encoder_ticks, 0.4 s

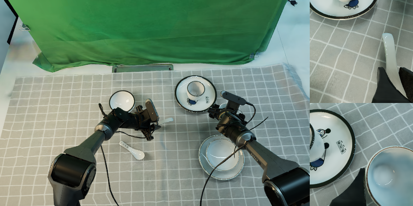R joints 22 104 -62 -49 30 80, 412 -227 88, 52 -23 -82, -41 -91 0, 72. L joints -18 111 -66 -57 37 96, 378 54 62, 21 -61 -76, -94 -33 0, 23. Camera 30 37 971, 44 2 -90, 1 -100 -2
2294,3232,1343,1494,2387,2958,72,1842,3308,1293,1400,2465,3143,23

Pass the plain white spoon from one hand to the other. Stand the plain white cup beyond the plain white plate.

2303,3268,1362,1429,2349,3031,31,1842,3308,1293,1400,2465,3143,0
